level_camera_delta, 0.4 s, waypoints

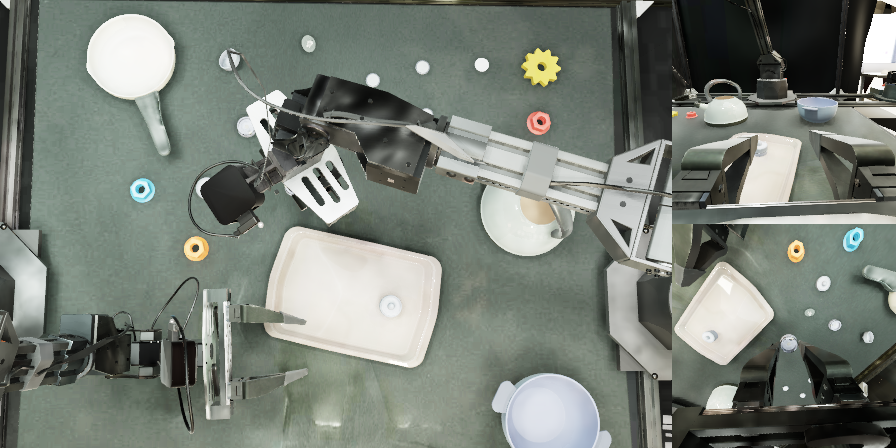R -25 742 134, -16 98 -11, -57 0 82, 25. L -24 761 -61, 100 -8 1, 1 0 -100, 51. Camera 856, 3 99 11, 100 -3 0

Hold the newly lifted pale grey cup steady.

R505464398499444500475 L500500500500500500501
